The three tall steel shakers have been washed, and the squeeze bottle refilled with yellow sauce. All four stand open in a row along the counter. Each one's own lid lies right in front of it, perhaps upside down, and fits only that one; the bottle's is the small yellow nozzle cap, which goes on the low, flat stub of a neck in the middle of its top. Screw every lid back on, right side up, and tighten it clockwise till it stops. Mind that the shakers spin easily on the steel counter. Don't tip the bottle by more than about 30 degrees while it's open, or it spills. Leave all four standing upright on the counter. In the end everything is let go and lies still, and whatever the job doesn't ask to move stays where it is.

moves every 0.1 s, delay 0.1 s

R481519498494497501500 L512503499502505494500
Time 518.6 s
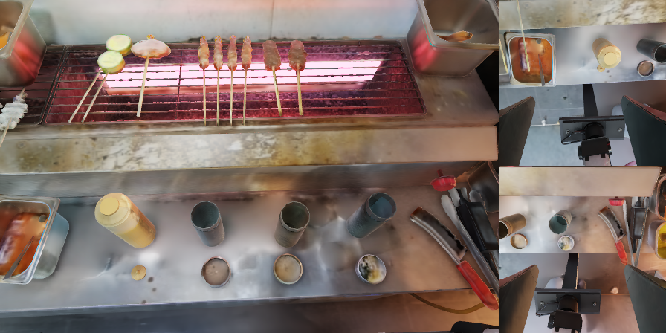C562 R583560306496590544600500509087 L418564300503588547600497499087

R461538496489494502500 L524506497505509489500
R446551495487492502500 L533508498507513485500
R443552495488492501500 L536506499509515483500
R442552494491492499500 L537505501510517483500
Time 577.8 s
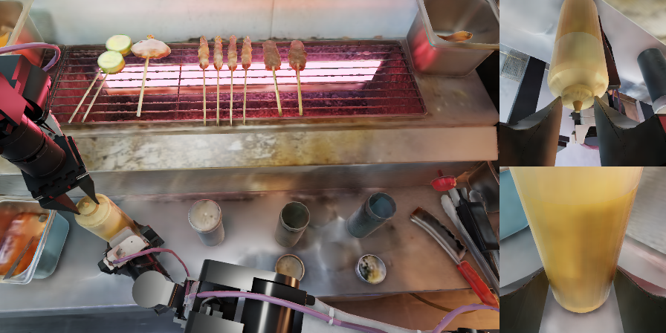C562 R429662294431503572572496569062 L429625294501600504590498543031

R503505499 L500501502499565500490
R503505500 L500502502499565500490
R504505500 L501502501499566500490
R504505500 L501502501499567500490
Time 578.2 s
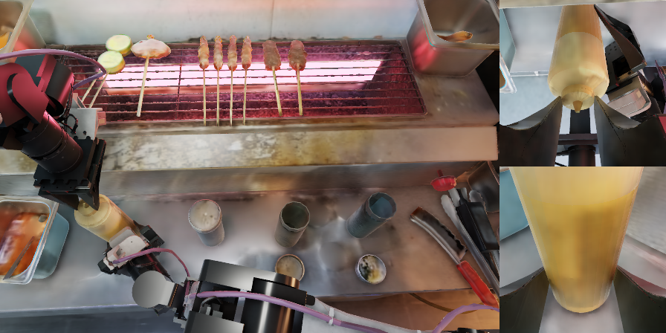C562 R429662294431503572572496569062 L429625294502600503599498487032

R504505500 L500500500500500500490
R504505500 L500500500500500500490
R504505500 L501500500500495500490
R504505500
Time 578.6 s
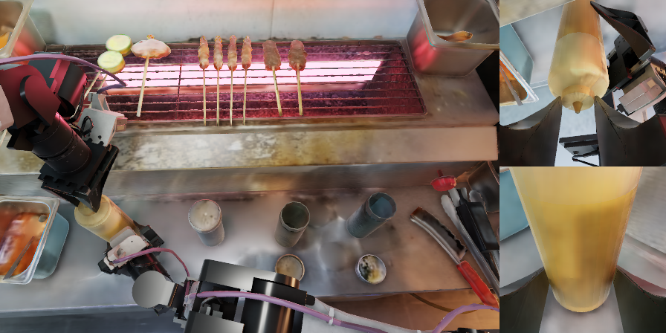C562 R429662294431503572572497569062 L429625295501600503596499473032

R504505500
R504505500 L501501500
R504505500 L501502500500499499490
R504505500 L501503500
R504505500 L501504500
R504505500 L501504500500504499490
R503505500 L502504499500510499490
R503505500 L502504499500514499490
R503504500 L502504499500517499490
R503504500 L501504499500515499490
R503504500 L501504499499513499490
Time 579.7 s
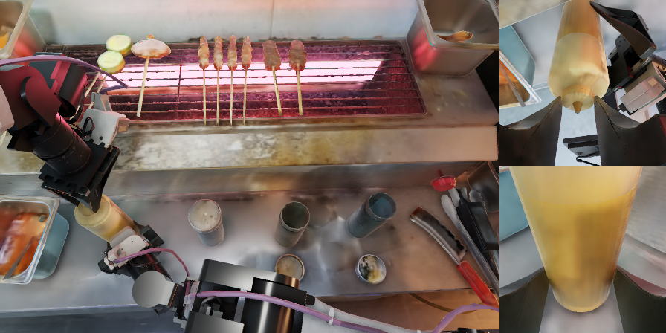C562 R429662294431503572572497569062 L429625295501600503595500468032

R503504500 L501504499499511499490
R503504500 L501504499499511499490
R503504500 L501504499499510499490
R503504499 L501504499499510499490
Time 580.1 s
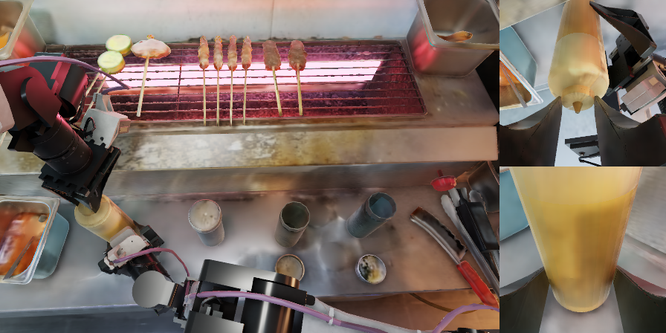C562 R429662294431503572572497569062 L429625295502600503594500467032

R503504500 L501504499499510499490
R503504500 L501504499499510499490
R503502500499501499514 L501501501500503499523
R503501499499501499511 L502498502500496499523
R504494497500501500523 L503492503501497498517
